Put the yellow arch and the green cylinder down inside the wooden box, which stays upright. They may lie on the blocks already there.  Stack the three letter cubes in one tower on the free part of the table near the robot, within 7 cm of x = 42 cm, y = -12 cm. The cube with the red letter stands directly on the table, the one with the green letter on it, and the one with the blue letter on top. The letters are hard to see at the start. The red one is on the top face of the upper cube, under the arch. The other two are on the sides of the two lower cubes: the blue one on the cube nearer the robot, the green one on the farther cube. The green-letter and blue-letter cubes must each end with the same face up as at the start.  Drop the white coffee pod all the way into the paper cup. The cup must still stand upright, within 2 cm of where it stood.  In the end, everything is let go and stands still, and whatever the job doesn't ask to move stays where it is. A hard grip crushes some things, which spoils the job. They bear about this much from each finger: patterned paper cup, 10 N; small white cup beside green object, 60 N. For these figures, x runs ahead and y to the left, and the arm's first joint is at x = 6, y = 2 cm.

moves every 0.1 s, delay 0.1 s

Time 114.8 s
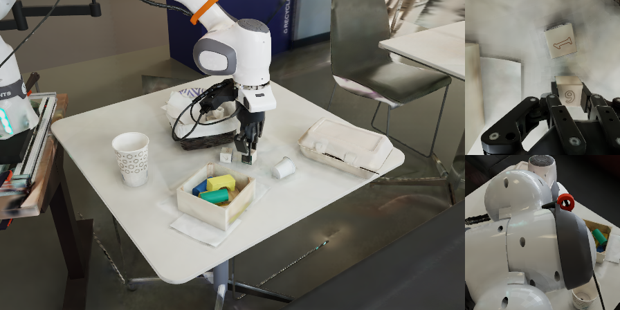C535 R514665488502600500546499589031e415538518

R469437499499493503490
R454441499499492504490
R444457499499492504490
R437467499499492504490
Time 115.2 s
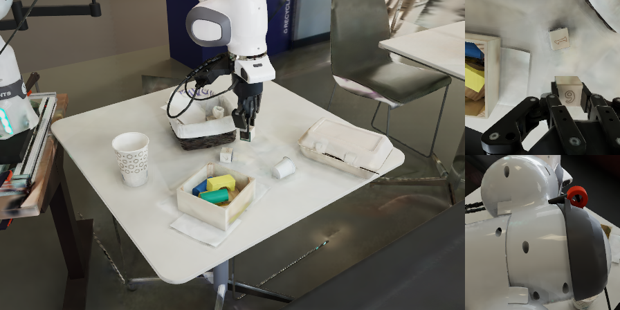C535 R510648487503600501540498592031e407527518

R433473499499492504490
R445478499499494503490
R447480500498494501490
R447481500498494500490
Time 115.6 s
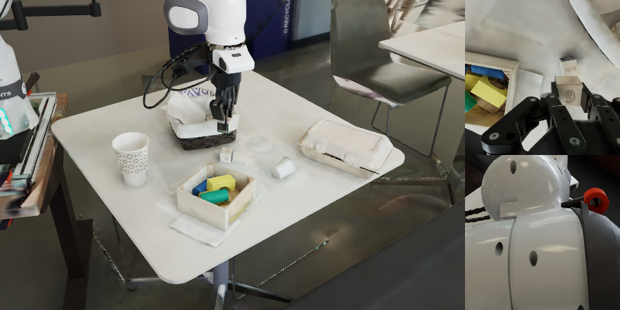C535 R496642487500600502535498593031e397517517

R443482500498493500490
R452483500498494500490
R451482503498494500490
R450481505498493499490
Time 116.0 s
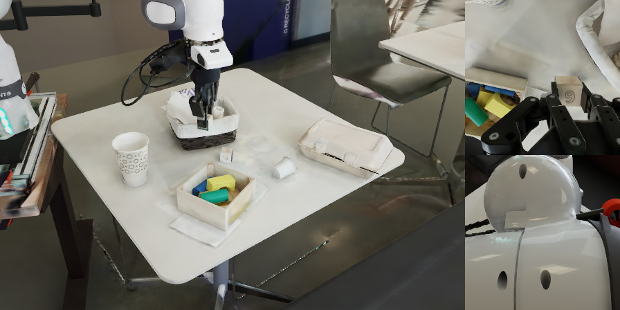C535 R484640487499600501532499595031e388511517

R446481507499493499490
R454482506499494499490
R453481509499494499490
R453481511499494499490
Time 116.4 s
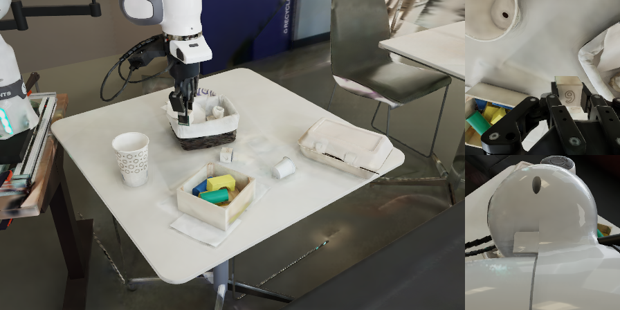C535 R472638489499600501527499596031e378505517

R449481514499493499490
R458483512499494498490
R457482514499495498490
R456482517499495498490
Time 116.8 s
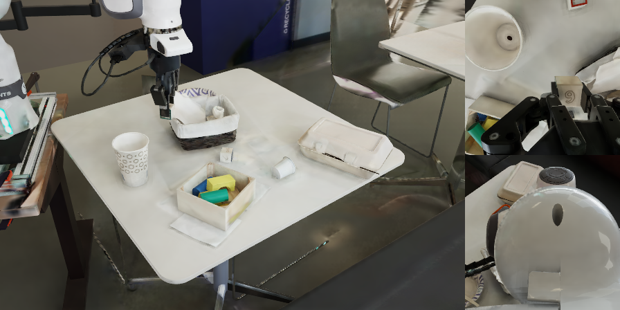C535 R459636493498600501521499598031e366501516

R453481520499495498490
R461483517499497498490
R460485519499497498490
R459488521498496498490
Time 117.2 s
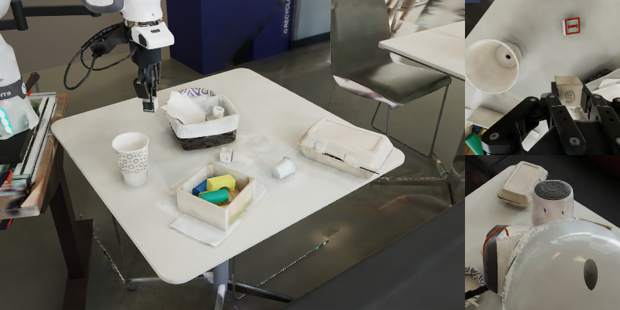C535 R449634498498600502517499599031e355499516

R455491523498495498490
R463491519498496498490
R468503515499496498490
R473515512499495497490
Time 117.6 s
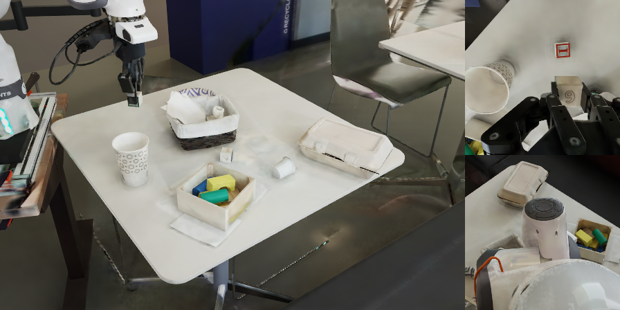C535 R438634504498600502512499599031e345498515

R474527512498494498490
R480522509498495498490
R488526505498494499490
R496528501498495499490
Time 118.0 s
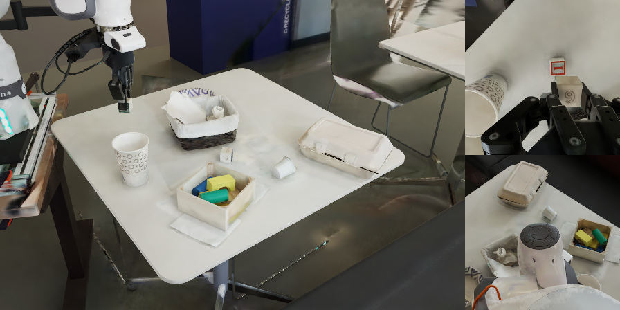C535 R431641508499600502509498600031e344498515

R500531499498494499490
R501530498499495500490
R501525497499496501490
R502520497499497500490
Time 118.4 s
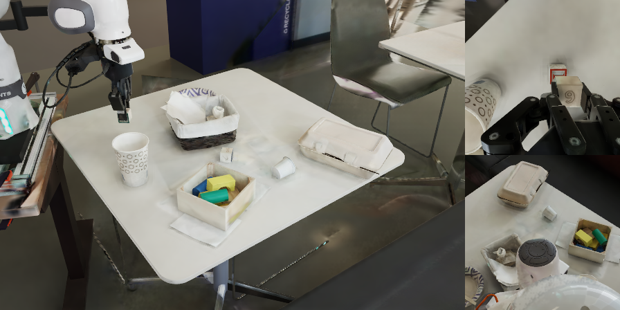C535 R429650509500600500505500600031e352498516

R504515498
R504512499
R504510499
R504509499
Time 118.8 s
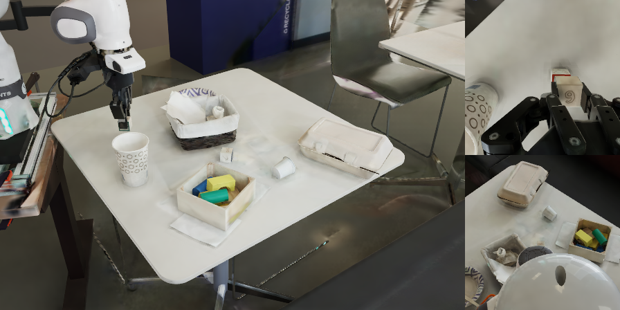C535 R429655508500600500503500600031e359499517

R504508499501498500490
R504508498
R505505498
R505502498
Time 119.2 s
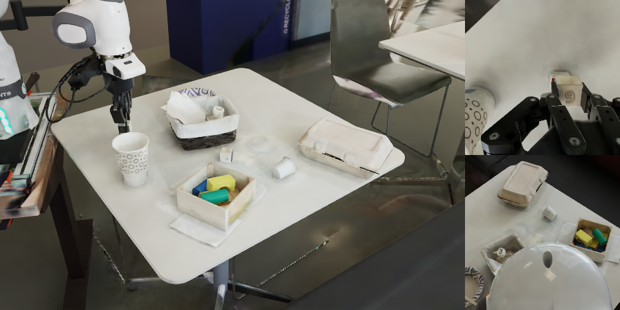C535 R429659508500600500503500600031e363500517

R506500498
R507498498
R507497498
R507497498
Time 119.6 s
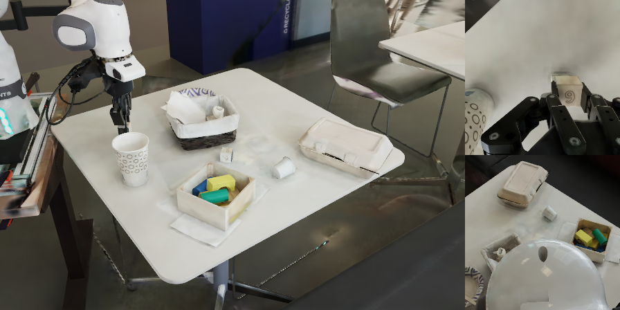C535 R428660508500600500502500600031e365500518

R506497499
R503498499
hold
hold
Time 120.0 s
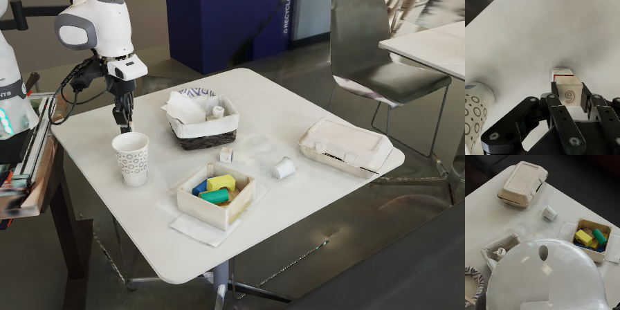C535 R430659508501600500502500600031e365500518

hold
hold
R500503501
R501505501
R502508500
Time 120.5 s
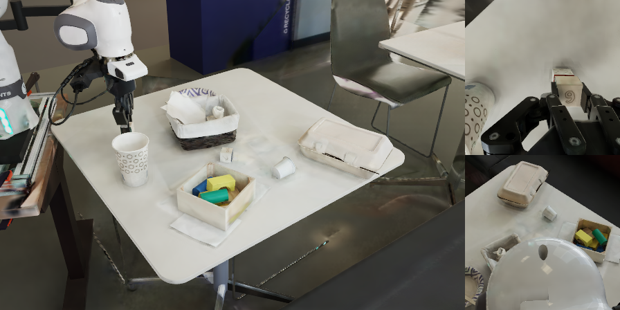C535 R430659508501600500502500600031e365501518

R504509500
R504508500
R504505500
R503503501
